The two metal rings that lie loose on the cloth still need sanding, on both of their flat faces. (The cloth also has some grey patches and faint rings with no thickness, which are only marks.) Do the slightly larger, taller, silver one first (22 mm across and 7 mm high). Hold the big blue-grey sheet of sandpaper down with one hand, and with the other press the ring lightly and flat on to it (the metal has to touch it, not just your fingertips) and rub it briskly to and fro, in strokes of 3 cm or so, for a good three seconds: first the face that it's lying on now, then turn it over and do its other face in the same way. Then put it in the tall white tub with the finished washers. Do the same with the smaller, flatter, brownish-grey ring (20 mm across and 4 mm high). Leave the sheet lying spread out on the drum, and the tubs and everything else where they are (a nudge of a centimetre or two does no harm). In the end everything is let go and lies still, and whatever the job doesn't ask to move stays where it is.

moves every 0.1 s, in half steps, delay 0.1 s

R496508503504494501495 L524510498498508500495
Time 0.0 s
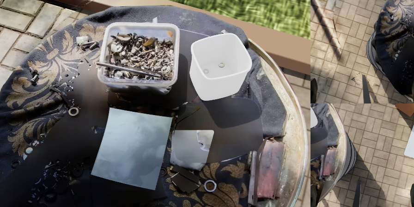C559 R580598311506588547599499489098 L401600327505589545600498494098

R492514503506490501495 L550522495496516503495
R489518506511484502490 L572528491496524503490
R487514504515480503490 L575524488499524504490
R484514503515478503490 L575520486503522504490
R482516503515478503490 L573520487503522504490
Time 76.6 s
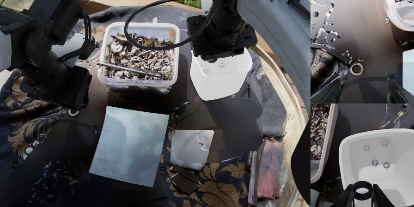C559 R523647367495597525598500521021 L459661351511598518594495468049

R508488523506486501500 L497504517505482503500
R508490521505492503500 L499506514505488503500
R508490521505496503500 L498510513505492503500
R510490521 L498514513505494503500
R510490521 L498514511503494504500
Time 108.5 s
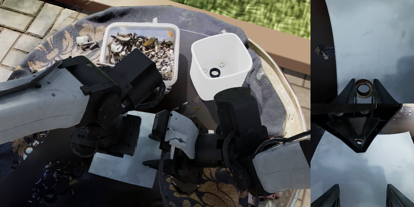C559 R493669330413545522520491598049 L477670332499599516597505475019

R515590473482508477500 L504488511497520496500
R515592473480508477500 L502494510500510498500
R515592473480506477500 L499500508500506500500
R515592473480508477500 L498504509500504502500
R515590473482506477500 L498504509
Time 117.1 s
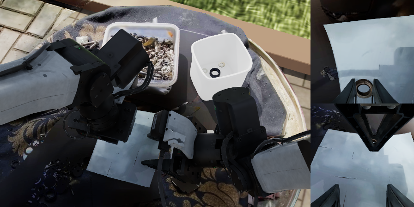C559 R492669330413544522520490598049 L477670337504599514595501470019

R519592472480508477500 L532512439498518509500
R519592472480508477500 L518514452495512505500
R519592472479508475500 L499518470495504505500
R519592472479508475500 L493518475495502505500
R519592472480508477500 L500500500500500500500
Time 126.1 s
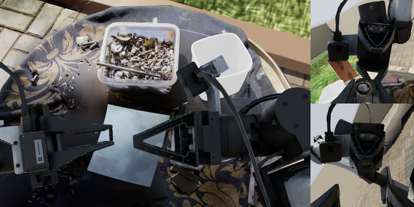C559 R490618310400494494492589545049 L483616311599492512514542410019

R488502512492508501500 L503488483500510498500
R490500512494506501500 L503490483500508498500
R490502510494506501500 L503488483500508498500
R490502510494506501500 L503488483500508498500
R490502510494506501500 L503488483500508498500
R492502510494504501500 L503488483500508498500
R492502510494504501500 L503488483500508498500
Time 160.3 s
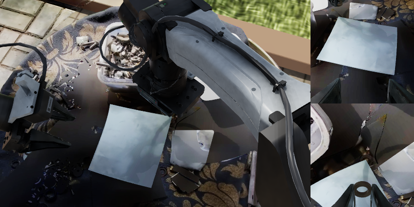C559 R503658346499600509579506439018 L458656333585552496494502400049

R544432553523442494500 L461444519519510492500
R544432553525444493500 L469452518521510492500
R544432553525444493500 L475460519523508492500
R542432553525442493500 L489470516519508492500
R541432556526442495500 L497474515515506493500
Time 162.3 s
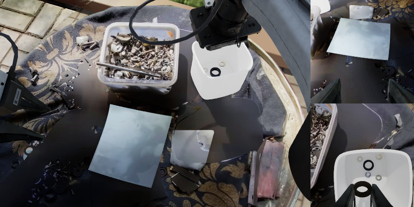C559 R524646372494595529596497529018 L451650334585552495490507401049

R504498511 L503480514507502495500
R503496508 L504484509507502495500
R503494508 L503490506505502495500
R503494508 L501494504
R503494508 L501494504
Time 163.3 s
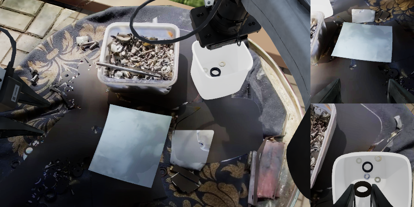C559 R524646373494595529596497529018 L451648335586550496489510401049

R503494508 L501496504
R503494508 L501496504
R503496508 L500496502
R503498506
R503498506
R503498506
R503498506
R503498506
R503498506
hold
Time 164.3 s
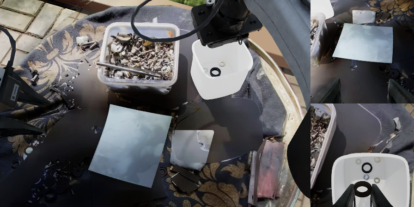C559 R524646373493595530596498529018 L451648335587550496489511401049

hold
hold
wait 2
R505514507
R513530518498500500500
R513550514494500499500
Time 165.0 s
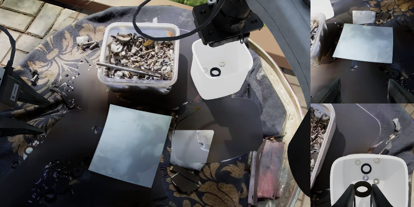C559 R525647374492595529595499530018 L451648335587550496489511401049

R510560508491500498500
R500558502489500498500
R496552499491500498500
R496540501493500497500
R498530498496500499500
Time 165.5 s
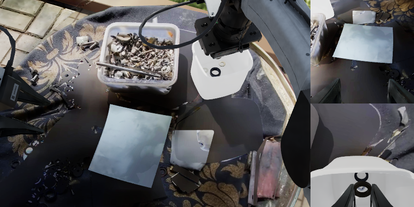C559 R527658375494597522596499529018 L451648335587550496489511401049

R498524498496500499500
R498524498
R498526498496500499500
R498520498
R498518498
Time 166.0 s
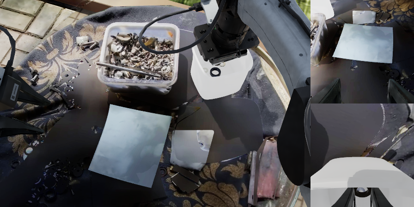C559 R527663374495598519596499529018 L451648335587550496489511401049

R498516498498500498500
R497520496
R497522496
R497518496
R499516494
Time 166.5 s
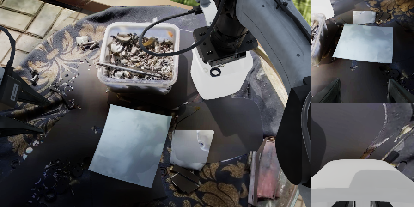C559 R527664375495598519596499529018 L451648335587550496489511401049

R499516492
R499516492
R499516494
R499514494
R499516494
R499516494
R499514494
R499516494
R499516494
R499516494
R499516494
R499516494
R499516494
R499514494
R499514494
R499514494
R499514494
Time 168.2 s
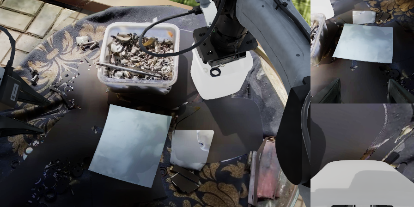C559 R527665375495598519596499529018 L451648335587550496489511401049

R499514492
R499514494
R499512494
R499508494
R499508494
R499508494
R499508496
R499508496
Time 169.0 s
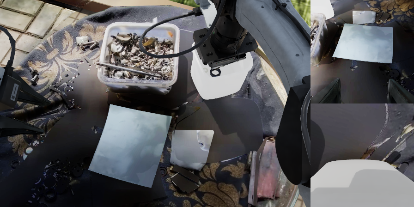C559 R527666374495598518596499529018 L451648335587550496489511401049

R499504496
R499504496
R497504496498500498514
R497504496498500498511
R498504498498500498505
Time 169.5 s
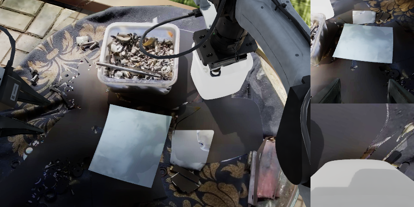C559 R527666374495598518596499529030 L451648335587550496489511401049

hold
R496494503
R496490503
R496490503
R496492503
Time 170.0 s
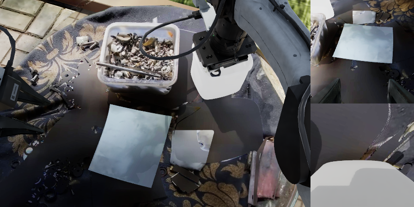C559 R527667374495598517596499529029 L451648335587550496489511401049

R495464507508500501500
R496436511515500503500
R494402511521500504500
R494366511528500507500
R496338511534500508500
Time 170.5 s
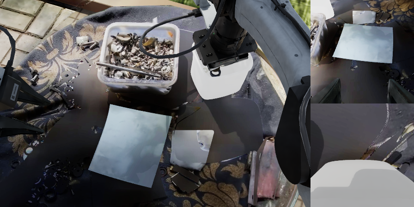C559 R527663375495598520596499529029 L451648335587550496489511401049

R497330507534500508500
R502356479527500505500
R508382456519500505500
R514412441513500504500
R512432445513500502500
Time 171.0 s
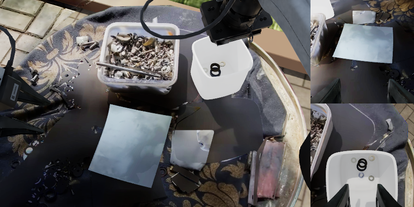C559 R528642372491594533596499529029 L451648335587550496489511401049

R511452451509500502500
R509462458506500501500
R505466471508500501500
R504464475509500502500
R504464477509500502500
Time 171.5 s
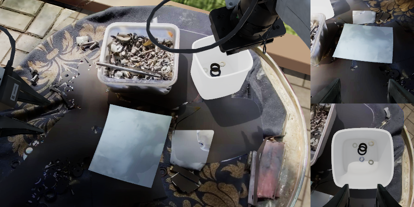C559 R530637364491593534596499529029 L451648335587550496489511401049

R504464475508500501500
R504464477509500502500
R504464477509500502500
R504466477509500502500
R503468481508500501500
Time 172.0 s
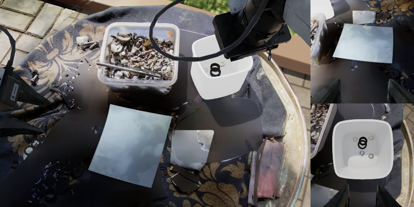C559 R531636360491593535596499529029 L451648335587550496489511401049

R502470487508500501500
R501472492508500501500
R501472492508500501500
R499472494508500501500
R499470494509500502500
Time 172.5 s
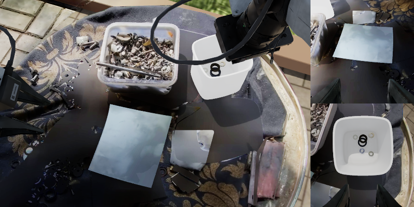C559 R531636359491593535596499529029 L451648335587550496489511401049

R499470494509500502500
R499470494508500501500
R501470492508500501500
R501470492508500501500
R499470492508500501500
R499470492508500501500
R499472492509500502500
R501472494509500502500
R501470492506500501500
R501470492506500501500
R499470494508500501500
R501470494508500501500
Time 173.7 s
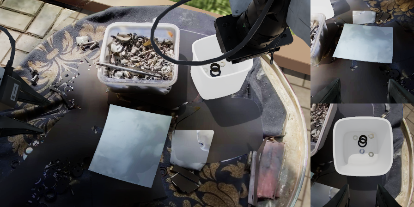C559 R531636359491593535596499529029 L451648335587550496489511401049

R501470494508500501500
R499470492506500501500
R501470492506500501500
R499470494508500501500
R501470494508500501500
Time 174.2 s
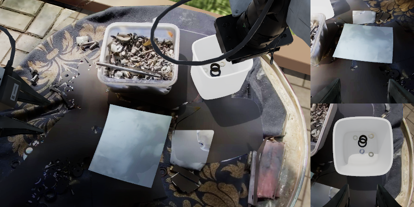C559 R531636359491593535596499529029 L451648335587550496489511401049

R501470494506500501500
R499470492506500501500
R499470494508500501500
R501470494508500501500
R501470492506500501500
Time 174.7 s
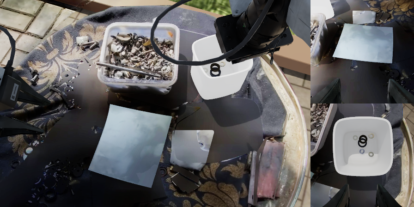C559 R531636359491593535596499529029 L451648335587550496489511401049

R499470492506500501500
R499470494508500501500
R501470494508500501500
R501470494506500501500
R499470492506500501500
R499470494508500501500
R501470494508500501500
R501470494508500501500
done
